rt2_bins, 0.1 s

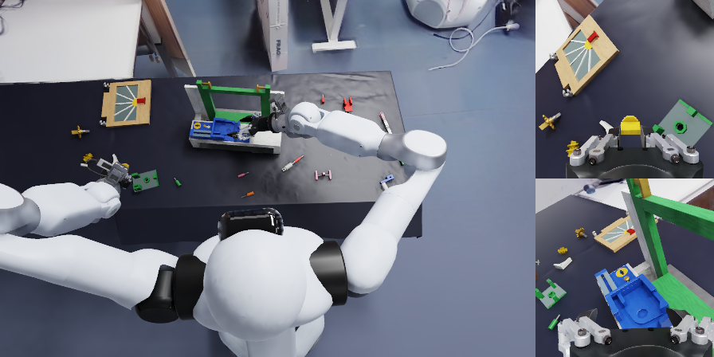R 546 60 144, 28 79 -55, 78 -52 -34, 89. L 431 463 127, 63 15 -77, -46 -73 -51, 25. Camera -28 -21 1167, 34 -2 -94, -9 -100 -1

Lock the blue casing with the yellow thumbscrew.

0 128 128 128 128 128 128 0 132 123 130 136 132 117 255
